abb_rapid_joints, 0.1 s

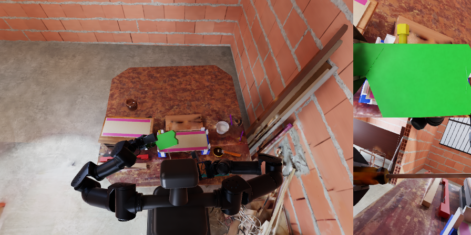R joints -53 -67 100 -136 -107 16 5, 168 4 134, -10 93 -34, 39 -28 -88, 25. L joints -23 57 -29 -149 11 75 -44, 391 154 188, 43 -45 -79, -90 -28 -33, 40. Camera -90 4 1328, 49 -1 -87, -4 -100 -1
T_ROB_R: MoveAbsJ [-53.0,-67.3,99.8,-136.4,-107.3,16.2,5.2], vmax, fine, tool0;
T_ROB_R: g_MoveTo 24.5;
T_ROB_L: MoveAbsJ [-23.1,57.0,-29.2,-149.0,11.1,74.6,-44.1], vmax, fine, tool0;
T_ROB_L: g_MoveTo 39.9;

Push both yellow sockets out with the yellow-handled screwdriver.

T_ROB_R: MoveAbsJ [-53.8,-70.4,99.6,-137.2,-107.1,17.6,7.0], vmax, fine, tool0;
T_ROB_R: g_MoveTo 0.0;
T_ROB_L: g_MoveTo 0.0;
